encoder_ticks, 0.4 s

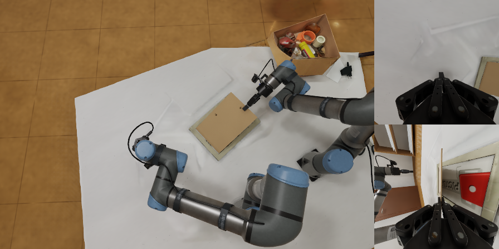R joints -80 -112 -121 -37 154 0, 469 -60 146, -15 88 -45, 8 -44 -89, 3. L joints -49 -97 -104 -69 90 26, 474 489 192, -1 0 -100, 25 -97 0, 0. Camera 294 414 1265, 23 -13 -96, -53 -85 -1
1139,779,674,1626,3796,2046,3,1491,946,865,1261,3076,2341,0

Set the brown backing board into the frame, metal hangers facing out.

1131,744,668,1654,3826,2028,0,1491,946,865,1261,3076,2341,0
